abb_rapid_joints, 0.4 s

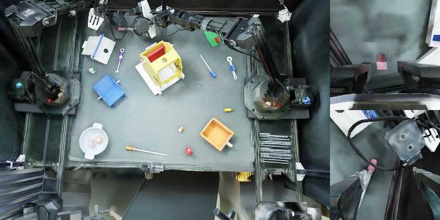R joints -35 43 -16 -92 -23 30, 319 151 99, 12 88 -46, 68 26 68, 62. L joints 59 20 18 18 58 61, 348 330 29, 4 27 -96, -97 23 2, 39. Camera -267 -11 1064, 19 0 -98, 2 -100 1
T_ROB_R: MoveAbsJ [-34.8,42.7,-16.0,-92.3,-23.2,30.4], vmax, fine, tool0;
T_ROB_R: g_MoveTo 62.3;
T_ROB_L: MoveAbsJ [59.3,19.9,18.0,17.6,57.9,60.8], vmax, fine, tool0;
T_ROB_L: g_MoveTo 38.8;

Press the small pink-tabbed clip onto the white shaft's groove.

T_ROB_R: MoveAbsJ [-35.1,42.4,-16.1,-92.9,-23.8,31.0], vmax, fine, tool0;
T_ROB_R: g_MoveTo 62.5;
T_ROB_L: MoveAbsJ [60.0,22.6,19.0,18.4,55.9,59.8], vmax, fine, tool0;
T_ROB_L: g_MoveTo 38.6;
